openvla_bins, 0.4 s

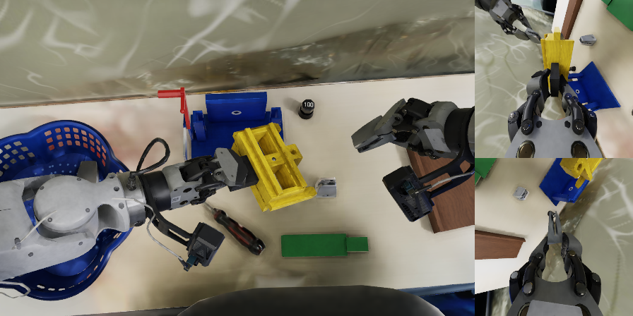R 222 -44 701, -52 -7 85, -59 -69 -42, 24. L -1 21 714, 90 -22 38, -22 53 82, 15. Camera 908, 0 -28 -96

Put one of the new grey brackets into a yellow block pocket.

74 140 105 186 141 45 0 128 128 128 128 128 128 0
